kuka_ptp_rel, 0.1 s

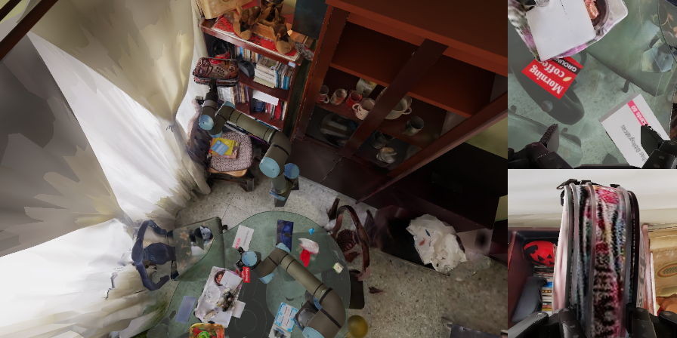R joints 57 -78 78 -166 -155 -256, 390 -901 662, -29 -95 -11, -3 -10 99, 46. L joints 44 -88 113 -122 -88 98, 408 82 186, 11 -8 -99, 47 -88 12, 88. Camera 366 152 2058, -6 -32 -94, -98 19 0

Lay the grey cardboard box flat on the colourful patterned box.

R: GRIP(7.1)
L: PTP_REL {A1 -1.23, A2 1.69, A3 -0.13, A4 -0.51, A5 -0.14, A6 4.74}
